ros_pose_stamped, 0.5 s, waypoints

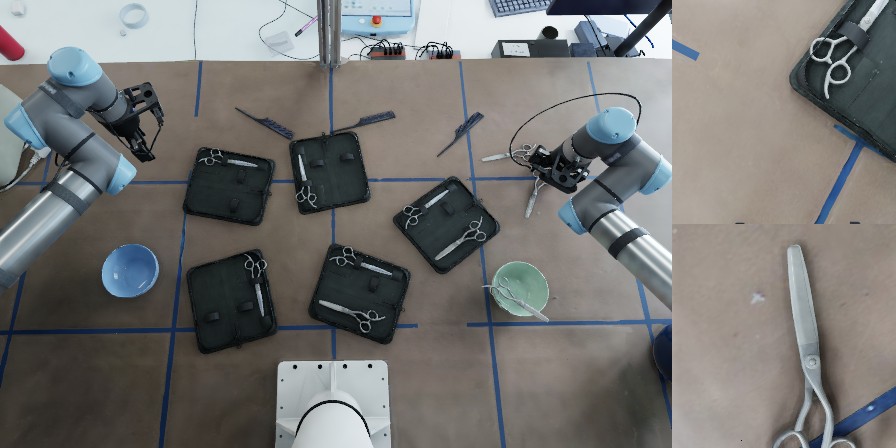R 596 -602 13, 8 -5 -100, 56 83 0, 67. L 654 467 111, 0 0 -100, -90 -43 0, 72. Camera 149 1 1041, 29 -1 -96, -3 -100 1
right_pose: {position: {x: 0.5963, y: -0.6024, z: 0.0129}, orientation: {x: 0.292, y: 0.955, z: -0.014, w: 0.047}}
right_gripper: {position: 0.0675}
left_pose: {position: {x: 0.6536, y: 0.4673, z: 0.1114}, orientation: {x: -0.846, y: 0.533, z: 0.000, w: 0.002}}
left_gripper: {position: 0.0716}

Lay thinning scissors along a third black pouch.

right_pose: {position: {x: 0.5955, y: -0.6015, z: 0.0113}, orientation: {x: 0.293, y: 0.955, z: -0.015, w: 0.046}}
right_gripper: {position: 0.0482}
left_gripper: {position: 0.0719}
